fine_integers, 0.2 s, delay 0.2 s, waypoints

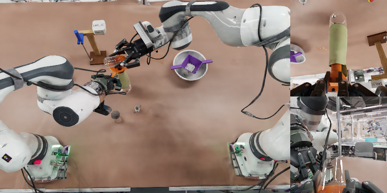R 335 141 332, -46 88 -8, 89 47 0, 46. L 283 148 291, 67 -25 -70, 34 94 -1, 16. Camera -82 9 1055, 33 0 -94, -1 -100 -1
33542,14119,33152,-8875,-14727,-8208,4646,28311,14850,29063,3991,23197,-1785,1569

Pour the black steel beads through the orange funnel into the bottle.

33410,14437,33700,-8611,-14480,-8160,659,28280,14857,29075,3984,23250,-1643,7
